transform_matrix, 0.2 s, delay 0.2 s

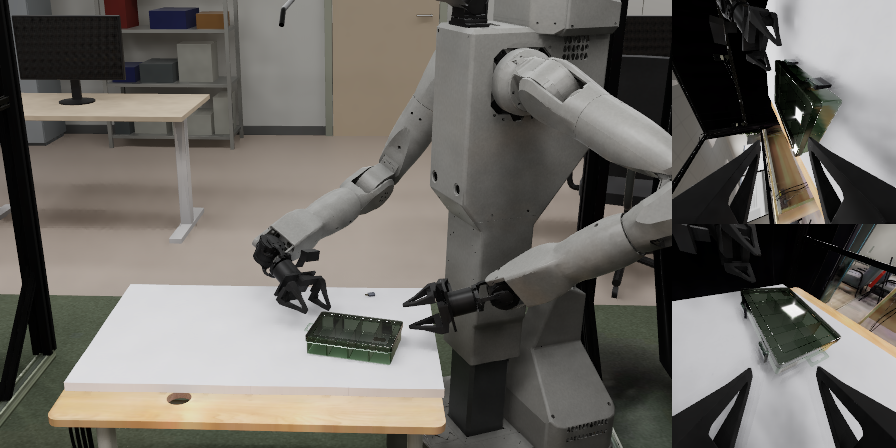R 519 90 52, -31 86 -40, 89 41 20, 75. L 352 265 84, 90 -33 -28, -26 10 -96, 56. Camera 1061 1694 881, -33 -88 -34, -94 35 0
right matrix: -0.334 0.890 -0.310 0.519 0.295 0.411 0.863 0.090 0.895 0.197 -0.400 0.052; gripper: 0.075
left matrix: -0.347 -0.262 0.901 0.352 -0.938 0.097 -0.333 0.265 0.000 -0.960 -0.280 0.084; gripper: 0.056

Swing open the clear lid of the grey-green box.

right matrix: -0.324 0.900 -0.293 0.512 0.308 0.393 0.867 0.095 0.895 0.191 -0.404 0.035; gripper: 0.076
left matrix: -0.341 -0.254 0.905 0.363 -0.940 0.088 -0.330 0.257 0.004 -0.963 -0.268 0.072
